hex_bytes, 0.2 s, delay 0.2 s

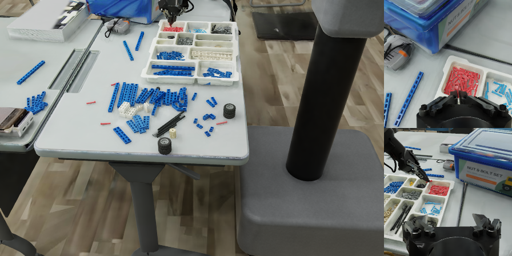R 121 446 1263, -79 60 -14, -17 1 99, 88. L -71 514 1156, -14 84 53, 96 -1 27, 3. Camera 568, 0 64 77, 100 0 0

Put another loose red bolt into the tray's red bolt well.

80080080080080080000080882084C7F8813815FFF
